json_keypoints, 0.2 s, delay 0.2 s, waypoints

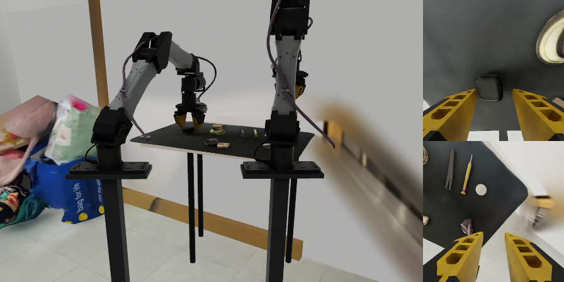R 323 -321 162, 22 -7 -97, 23 -97 12, 33. L 434 44 31, 2 1 -100, -49 -87 -1, 56. Camera -806 -43 312, 96 0 -27, 0 -100 0
{"right": {"points": [296.3, -313.5, 278.2, 317.1, -295.6, 158.3, 329.5, -347.2, 164.7]}, "left": {"points": [431.8, 43.7, 150.9, 415.2, 11.3, 30.5, 452.1, 77.5, 31.4]}}

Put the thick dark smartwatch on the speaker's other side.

{"right": {"points": [297.3, -312.3, 278.5, 318.0, -294.7, 158.5, 330.4, -346.9, 165.2]}, "left": {"points": [431.3, 44.3, 145.0, 412.7, 11.0, 24.9, 450.5, 77.8, 25.0]}}
